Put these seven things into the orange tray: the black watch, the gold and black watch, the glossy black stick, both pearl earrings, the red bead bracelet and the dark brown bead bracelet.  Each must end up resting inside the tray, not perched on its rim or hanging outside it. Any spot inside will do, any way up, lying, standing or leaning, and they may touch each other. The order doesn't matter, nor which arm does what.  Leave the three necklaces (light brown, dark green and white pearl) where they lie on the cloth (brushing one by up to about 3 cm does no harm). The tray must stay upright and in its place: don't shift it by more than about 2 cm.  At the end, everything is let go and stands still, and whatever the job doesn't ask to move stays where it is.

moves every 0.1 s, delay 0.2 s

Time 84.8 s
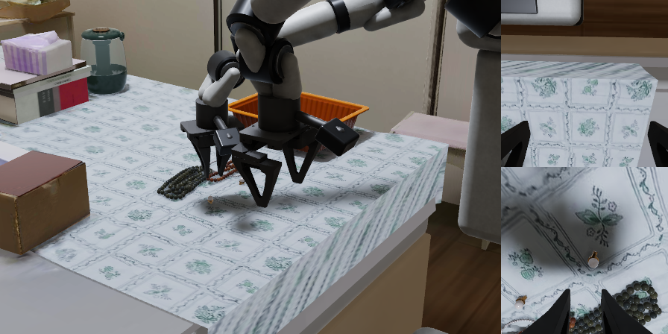C523 R483645573500600501406501465023e566560588 L510616492503600500444502417089e536512434

R498504497
R498505498499499500500
R498505498
R498503498
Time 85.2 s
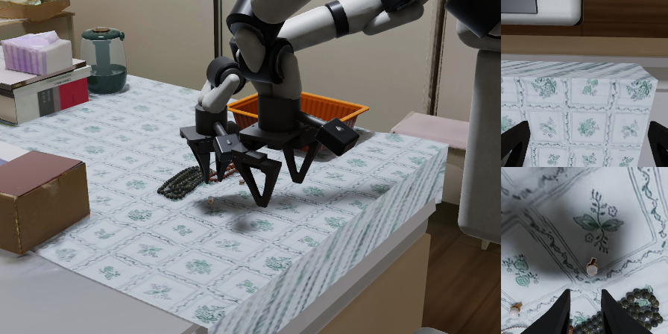C523 R482647572500600501407501463023e565561586 L510616492503600500444502417089e536512434

R499500498
hold
hold
hold
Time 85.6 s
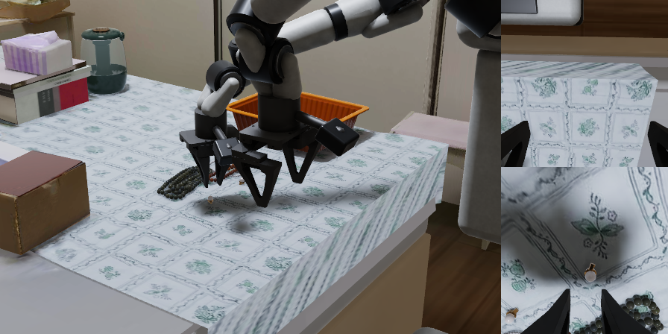C523 R482648572500600501407501463023e564562585 L510616492503600500444502417089e536512434

R498505500
R496511498
R498517498
R499519496
R499515497
R500511497
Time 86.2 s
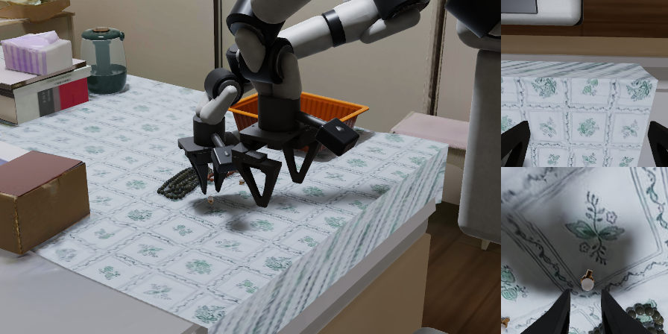C523 R481653572500600501407500463023e563564582 L510616492503600500444502417089e536512434

R499504496499499500486
R499501498500499500486
R499500499500500500493
hold
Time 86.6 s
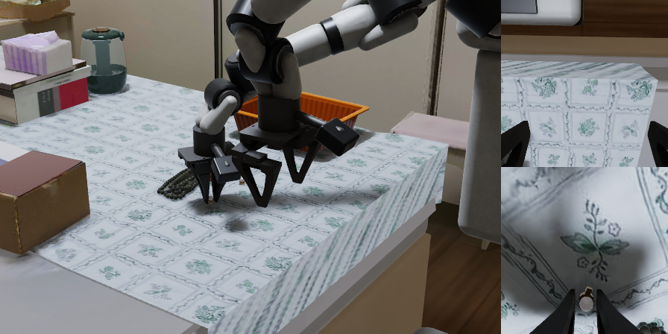C523 R481656572500600501407500462006e562565580 L510616492503600500444502417089e536512434

hold
hold
R500494500
R500488500
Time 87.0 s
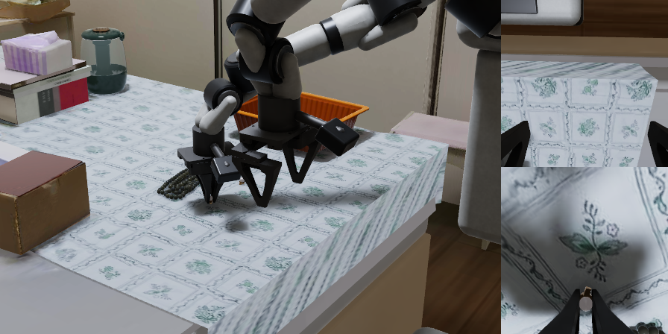C523 R481656572500600501407501462009e562565581 L510616492503600500444502417089e536512434

R500474499
R501464505
R501465508
R502471507
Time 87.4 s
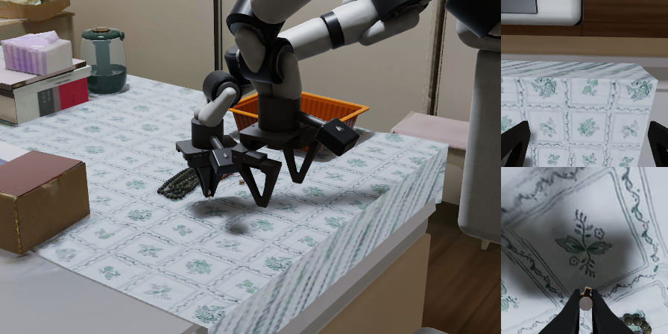C523 R480648569499600499408499462009e563563583 L510616492503600500444502417089e536512434

R504486506
R503495505
R503500504
R503500503
